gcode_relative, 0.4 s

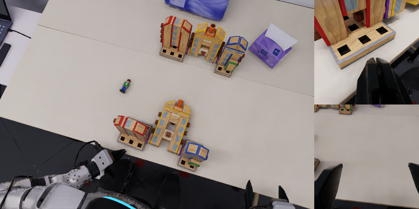R 240 -306 143, 87 23 -44, 25 -97 0, 82. L 160 119 19, 78 -45 -43, -51 -86 -2, 2. Camera 137 -22 857, 26 12 -96, 43 -90 0

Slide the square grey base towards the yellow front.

T1 G91 G1 X0.0 Y0.0 Z0.0 A0.0 B0.0 C0.0 S82.6
T2 G91 G1 X0.2 Y0.0 Z-0.2 A0.0 B0.0 C0.0 S1.7
